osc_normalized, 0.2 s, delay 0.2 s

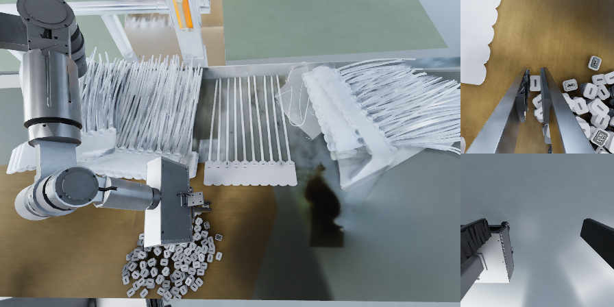R 416 -525 110, 1 0 -100, 0 -100 0, 96. L 522 110 27, 49 -10 -87, -20 -98 0, 11. Camera 555 -1 556, 13 40 -91, 94 -33 -1

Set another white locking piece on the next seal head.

[0.000, 0.000, 0.000, 0.000, 0.000, 0.000, -1.00, 0.099, -0.005, 0.005, 0.000, 0.000, 0.000, 1.00]
